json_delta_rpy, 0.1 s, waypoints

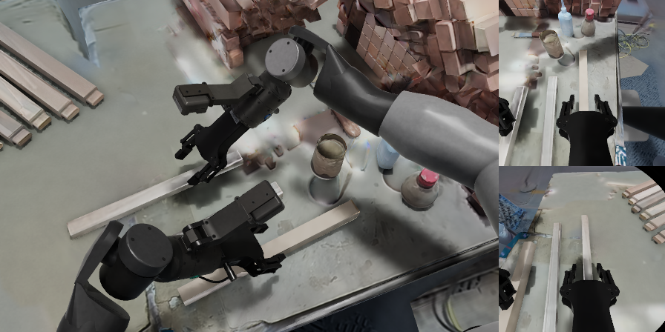R 521 -25 62, 2 77 -64, 100 -2 0, 51. L 329 -84 65, 0 -72 -69, -100 -1 0, 50. Camera 125 59 766, 43 -22 -87, -46 -89 0

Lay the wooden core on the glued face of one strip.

{"right": {"position": {"x": 1.0, "y": 0.7, "z": -3.7}, "rotation": {"roll": 0.4, "pitch": -0.2, "yaw": -0.5}, "grip": 0.69}, "left": {"position": {"x": -0.2, "y": -1.8, "z": -3.6}, "rotation": {"roll": -0.1, "pitch": -0.2, "yaw": 0.5}, "grip": 0.69}}
